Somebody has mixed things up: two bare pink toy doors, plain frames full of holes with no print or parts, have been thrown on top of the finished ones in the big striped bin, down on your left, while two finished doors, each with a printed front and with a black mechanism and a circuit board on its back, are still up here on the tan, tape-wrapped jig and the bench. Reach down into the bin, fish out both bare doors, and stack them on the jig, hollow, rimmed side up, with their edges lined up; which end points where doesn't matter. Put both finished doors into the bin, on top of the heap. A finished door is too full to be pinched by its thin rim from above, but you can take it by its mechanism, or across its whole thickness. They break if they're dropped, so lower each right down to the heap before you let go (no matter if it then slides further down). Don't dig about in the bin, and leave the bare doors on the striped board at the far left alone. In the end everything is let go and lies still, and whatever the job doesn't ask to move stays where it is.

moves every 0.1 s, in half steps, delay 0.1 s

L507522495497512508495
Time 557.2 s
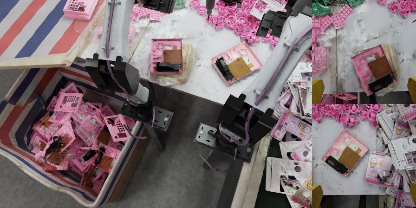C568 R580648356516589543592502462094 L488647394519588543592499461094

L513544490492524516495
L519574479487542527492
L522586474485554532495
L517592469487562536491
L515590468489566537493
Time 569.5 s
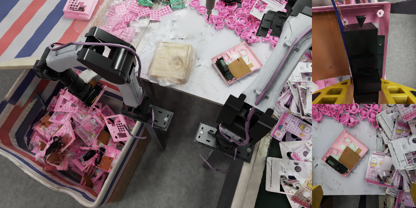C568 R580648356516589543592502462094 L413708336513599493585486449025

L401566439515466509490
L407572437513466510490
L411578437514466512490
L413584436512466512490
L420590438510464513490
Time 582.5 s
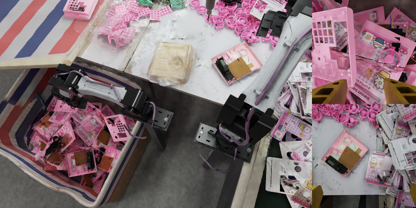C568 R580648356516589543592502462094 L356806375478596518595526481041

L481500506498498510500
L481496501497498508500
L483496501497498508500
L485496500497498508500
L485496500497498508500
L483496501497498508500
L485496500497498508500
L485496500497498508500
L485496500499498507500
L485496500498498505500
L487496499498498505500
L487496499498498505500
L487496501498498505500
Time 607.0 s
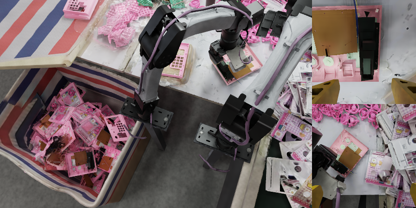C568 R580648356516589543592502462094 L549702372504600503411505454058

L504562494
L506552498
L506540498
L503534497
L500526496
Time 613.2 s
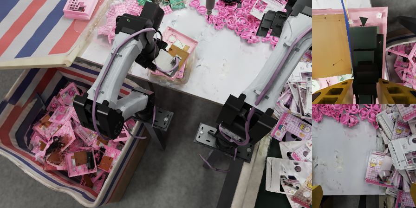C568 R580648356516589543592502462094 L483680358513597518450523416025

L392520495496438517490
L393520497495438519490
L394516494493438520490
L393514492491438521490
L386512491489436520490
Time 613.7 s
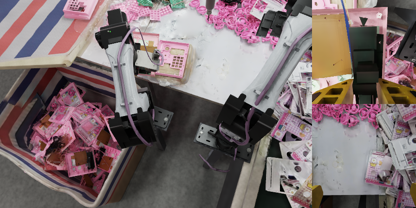C568 R580648356516589543592502462094 L462681356495598520496520402025

L380510492486434519490
L368508490484434520490
L358502487484436520490
L348502483487438521490
L344506478486442519490
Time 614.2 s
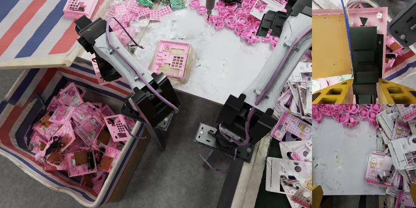C568 R580648356516589543592502462094 L438683351483598503543510410025

L344516474484448518490
L345524471483452516490
L346532469485458515490
L349542465485460515490
L354556465484464513490
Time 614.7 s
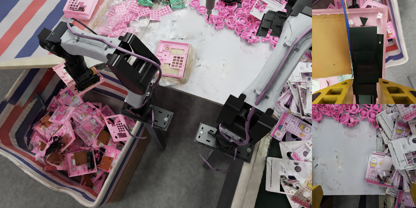C568 R580648356516589543592502462094 L412689345483598487570503429025

L359566468486468512490
L365580472486470512490
L369588472488472512490
L379600479487476510490
L386606482487480510490
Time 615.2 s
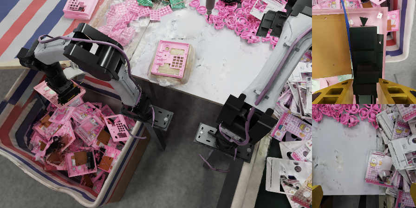C568 R580648356516589543592502462094 L389706339486597478582498443025

L398616490489482509490
L409622494489484509490
L422630500489488509490
L432636504489490509490
L447640509490492508490
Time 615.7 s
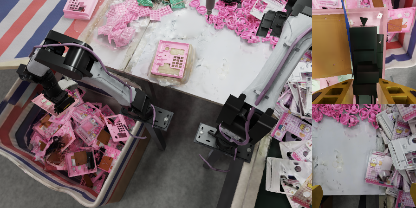C568 R580648356516589543592502462094 L374730340489596473585495448025

L454642515490492508490
L467644520490494508490
L478646524490496508490
L493646531492500506490
L504646531492500506490
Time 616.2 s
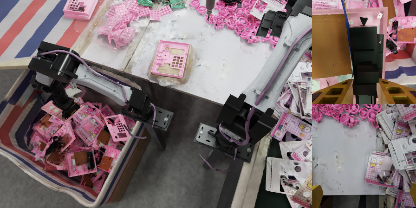C568 R580648356516589543592502462094 L370758344490595471586493450025

L510644528492502506490
L513642527492502506490
L512636523492500506490
L510630520492500506490
L507614512492498506490
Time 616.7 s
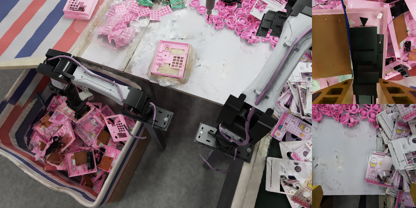C568 R580648356516589543592502462094 L372784352490595471584493447025

L508604508492496506490
L509588501491496504490
L510578498491496504490
L515564494490498502490
L518556490489498500490
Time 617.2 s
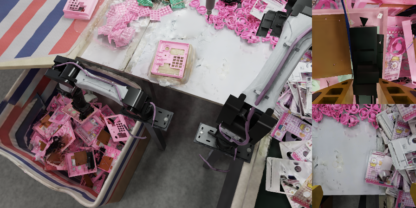C568 R580648356516589543592502462094 L369799355487595472585496447025

L521542487489498500490
L524532484488498498490
L527526482488498498490
L527524482488498498490
L529526481488498498490
L529526481488498498490
L529526481488498498490
L529526481488498498490
L529526481488498498490
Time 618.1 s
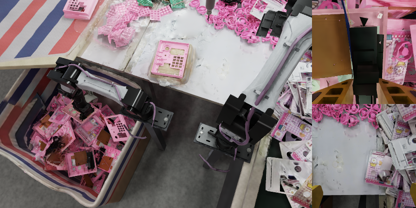C568 R580648356516589543592502462094 L368801356486595472585496447025

L527524482490498498490
L522516486492498497490
L511506491
L506500493
L505500496
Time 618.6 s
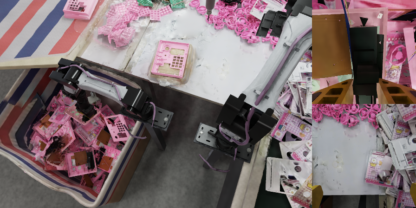C568 R580648356516589543592502462094 L371804354487594468585494448025

L505500496
L505500496
L505500496
L505500496
L505500496
L506500498
L506500498
L506500498
L506500498
L506500498
L506500498
L506506498
L507512497
L506512498
L505516496
L501518497
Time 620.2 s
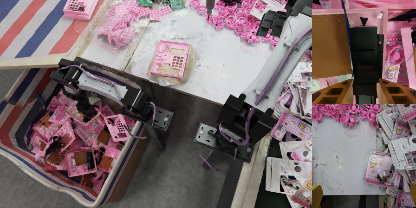C568 R580648356516589543592502462094 L373805353488594467585492448025

L497514499
L492514501
L488514503
L488514503
L492520501
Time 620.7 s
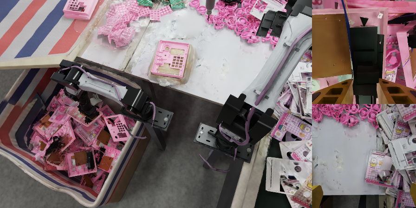C568 R580648356516589543592502462094 L374807353489594466585491448025

L493524499
L500500500500500500490
L500500500
hold
hold
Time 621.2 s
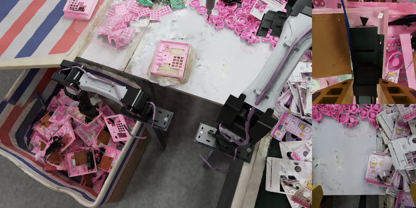C568 R580648356516589543592502462094 L374808354489594467585491448025

L501506497
L501512497
L501514497
L501520497
L501526497
L501528497
L502532495
L500500500
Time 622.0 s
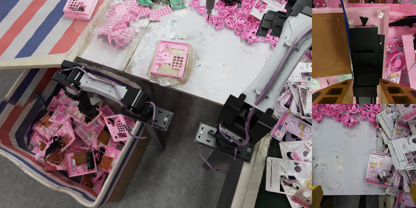C568 R580648356516589543592502462094 L373809354489594467585491447025

L500500500
hold
hold
L501500497500500500536
L501500497500500500536
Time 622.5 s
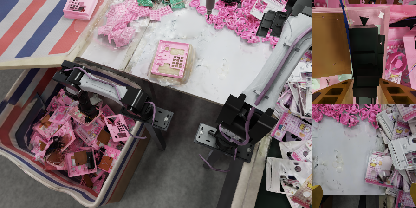C568 R580648356516589543592502462094 L373809354489594466585491448030

L499500498500500500529
hold
hold
hold
hold
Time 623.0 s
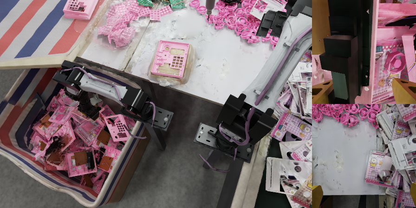C568 R580648356516589543592502462094 L373809354489593466585491448060

L499472498
L501442497
L508408488505488502500
L497380488508474510500
L493384483515454520500
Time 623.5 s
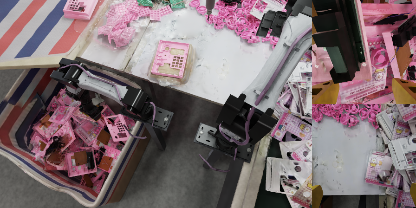C568 R580648356516589543592502462094 L379800351493593464586487451060

L499406477519438525500
L510428472523430525500
L516440472523426525500
L510440478525426529500
L499434487527424534500
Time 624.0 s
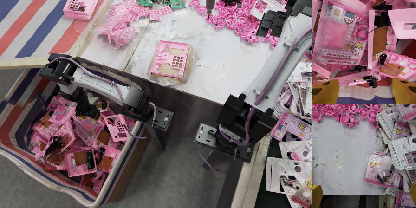C568 R580648356516589543592502462094 L385785342496594467599500488060

L490436496529424538500
L487438501529424540500
L490450513529426540500
L497460523529426540500
L512480545529424538500
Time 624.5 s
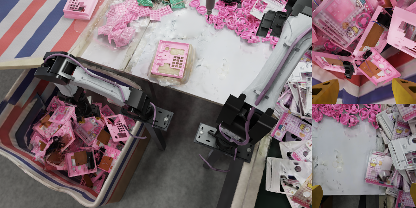C568 R580648356516589543592502462094 L390775338491596475593517533060

L528496562528422536500
L550512574524426531500
L564522577521430526500
L569528562517436521500
L573534546513440516500
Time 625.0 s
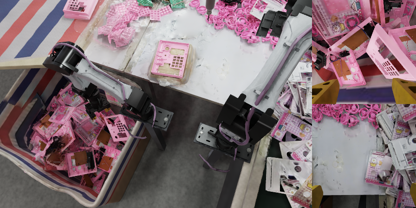C568 R580648356516589543592502462094 L404777349487597479569525568060

L574534528508446510495
L572530516506452508495
L556522509503460507500
L548520506503466507500
L536516503501474508500
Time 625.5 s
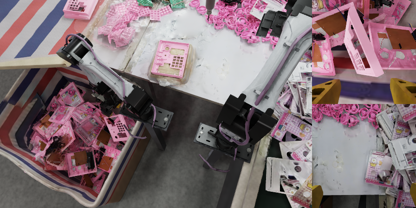C568 R580648356516589543592502462094 L419782352489597476550526583056

L528512499500480506500
L515508500502486506500
L507504497502490504500
L501504497501494502500
L501504497
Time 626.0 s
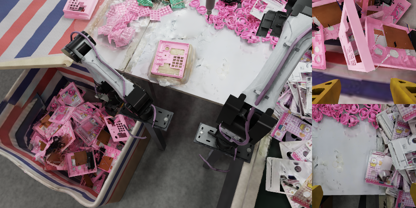C568 R580648356516589543592502462094 L421783353489597476542526587056

L502504499
L504504498
L503504497
L503504497
L503504497
L503504497
L505504496
L505504496
L503504497
L503504497
L503504497
L503504497
L504504498
L504504498
L502504499
hold
L503502497
L503502497
L503502497
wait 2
L478518498495500504500
L456536499492500506500
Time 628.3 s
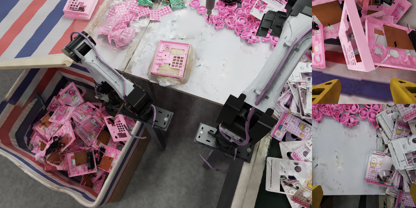C568 R580648356516589543592502462094 L422784352489596476542526587056

L431552496486500508500
L416556491482500510500
L421556481480502508500
L433556474478504505500
L456554466481506501500
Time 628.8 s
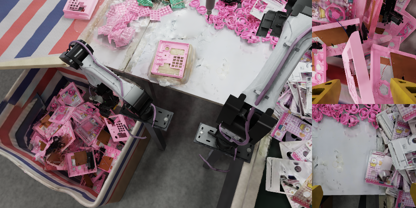C568 R580648356516589543592502462094 L405797354482594470537534586056

L472552464484506498500
L487546462488506496500
L491544467490506498500
L494534474493506499500
L490526482496504500500
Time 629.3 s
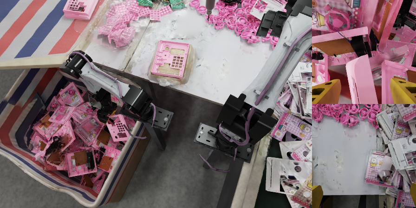C568 R580648356516589543592502462094 L402807348484592465538539584056

L488514492
L486506497
L490502496
L493500494
L495500493
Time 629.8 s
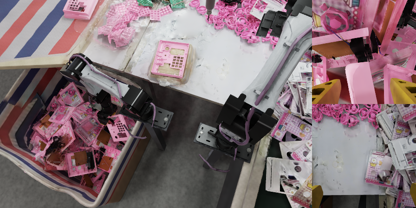C568 R580648356516589543592502462094 L401808348483592465539539584056

L495500493
L495502493
L495500493
L495500493
L495500493
L495500493
L495500493
L496502495
L498502496
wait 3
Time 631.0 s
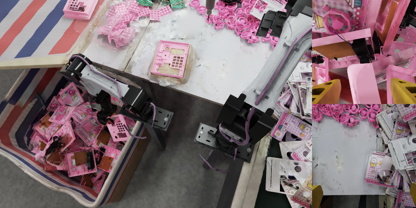C568 R580648356516589543592502462094 L401808347483592464539540583056

L494502502500500500483
L491502504500500500483
L491502504500500500460
L496500502498500501461
L504502498499500498477
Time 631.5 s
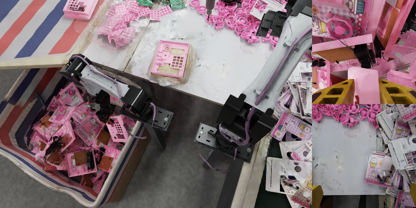C568 R580648356516589543592502462094 L398807345479589459538546580019

L515510515510498492482
L517510519512498493485
L517510519512498493485
L517510519512498493485
L510488513512498493490
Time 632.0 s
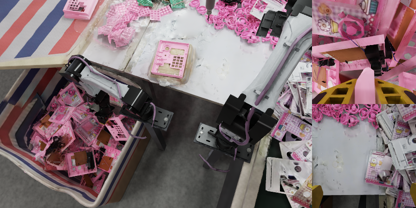C568 R580648356516589543592502462094 L397807345479588459538547580016

L501466508512498493490
L488436503512498493490
L478410498510500494490
L469400493507500495490
L465398489
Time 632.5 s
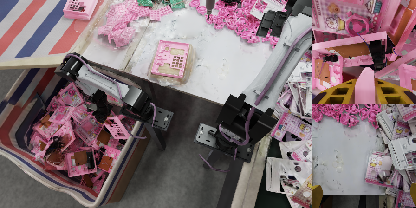C568 R580648356516589543592502462094 L397797343481591463537542583016

L466410490
L470420491
L478438494500504496490
L485448495500504496490
L491464499
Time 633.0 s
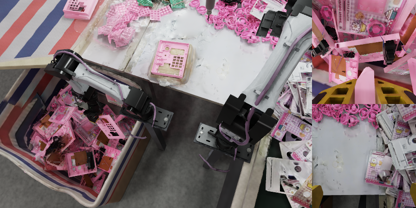C568 R580648356516589543592502462094 L392785341482591463537541583016

L494472500
L493478503
L491478504
L487478505
L487478505
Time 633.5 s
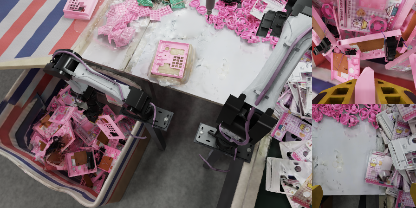C568 R580648356516589543592502462094 L393785341484591463539541583016

L485478506
L485478506
L485478506
L485478506
L485478506
L487480505
L490486502
L499496498
L506500498
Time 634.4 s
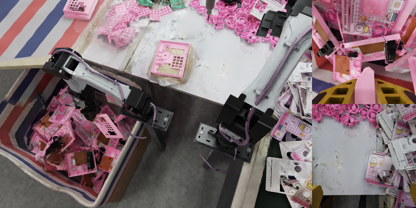C568 R580648356516589543592502462094 L390782342482592464539540583016

L504500498
hold
hold
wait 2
L482476503502498506490
L463452505506494508490
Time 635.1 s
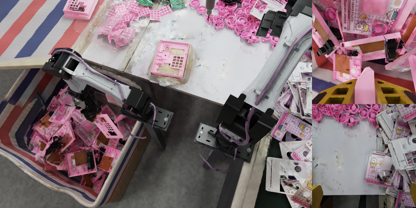C568 R580648356516589543592502462094 L391782341483592464539540583016

L440418506509490516490
L423396508511486521490
L425384507514486522490
L431382507514484522490
L441380503516484522490
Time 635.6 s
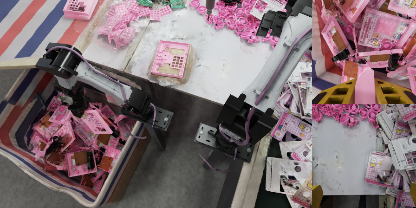C568 R580648356516589543592502462094 L377761342473591469529538588016

L445378503517482521490
L451372503518484523490
L455368506520484522490
R470508501498496505495 L463364509521484524490
R442516502493492509495 L467362509523486525490
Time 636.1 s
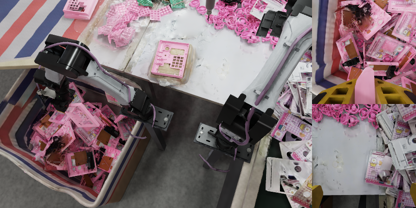C568 R579648356516589543592502462093 L369735342463590475516532593016

R402526504489488515492 L478360514526486526490
R379532500487486521495 L483358516528488525490
R369532498487490521491 L491356521530490526490
R371532497488494522494 L498358527530492526490
R373528501488498522491 L510358535535494527490
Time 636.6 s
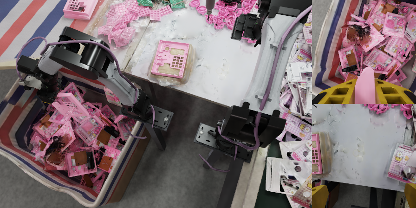C568 R555654359498592539597512477080 L369707344450586486507519598016

R374524505490502522493 L515360541537496526490
R375518511490506524490 L527364554541500526490
R376518519490510524493 L533368564545504525490
R376516530488512524491 L546376579549510523490
R375512539488514524494 L553386586552514522490
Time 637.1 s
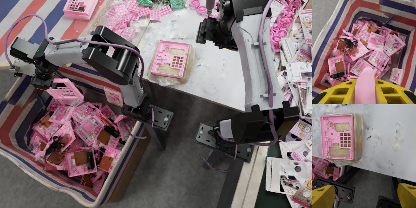C568 R527658361483594531596523482065 L377682351437578505506498600016

R373502548490516524491 L561400596555520518490
R371492554492518527493 L568414602556524514490
R372492562490518528491 L578432609558528509490
R375496565487520527495 L582440613559532506490
R384504574485520526492 L587448616560534503490
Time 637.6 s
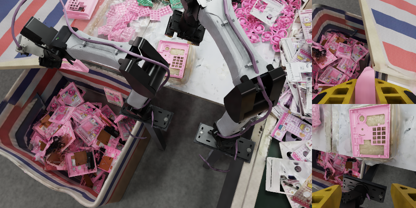C568 R502659371472593524591534475051 L393666367434566537522470593016

R390510580484520524495 L586444618562538504490
R409516583485520521494 L588446617564540504490
R423522582484518520500 L592444613566542503490
R441526572485516515495 L600450606568544502490
R454528567486514512500 L604450600570544501490
